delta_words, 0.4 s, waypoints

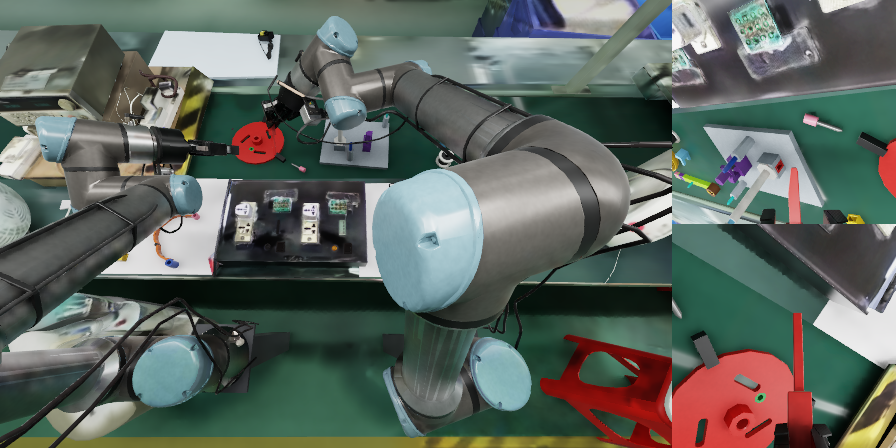R -181 556 537, -62 78 6, -69 -50 -52, 14. L -271 528 422, 66 62 43, -75 49 44, 30. Camera 753, 0 93 38, 100 0 0

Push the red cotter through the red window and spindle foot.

R right 13 down 97 away 43 tipaway 3 ccw 20 tipright 29 close 14 L up 1 away 1 tipaway 0 open 1
